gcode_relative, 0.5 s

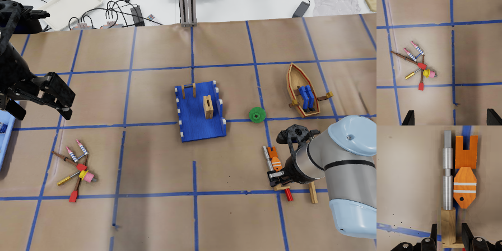R 338 -249 25, -9 14 -99, 12 -98 -15, 34. L 422 270 334, -11 3 -99, -3 -100 -3, 88. Camera 226 -16 698, 41 4 -91, -2 -100 -5

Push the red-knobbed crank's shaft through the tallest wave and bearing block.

T1 G91 G1 X0.0 Y0.1 Z-0.4 A0.0 B0.0 C0.0 S0.3
